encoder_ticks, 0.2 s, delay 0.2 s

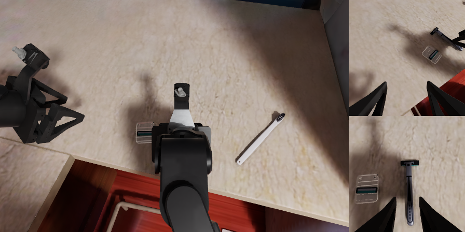R joints -33 -12 22 -67 1 -20 62, 591 5 43, 65 7 -76, 9 -100 -1, 34. L joints 44 -35 -36 74 52 -22 -54, 588 218 115, 55 -45 -71, -63 -77 0, 59. Camera 362 -8 456, 56 6 -83, 10 -100 -1
1667,1910,2296,1289,2063,1819,2755,34,2551,1654,1643,2887,2637,1800,1430,59

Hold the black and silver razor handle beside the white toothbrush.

1669,1917,2295,1321,2056,1831,2714,34,2551,1655,1643,2887,2635,1800,1428,60
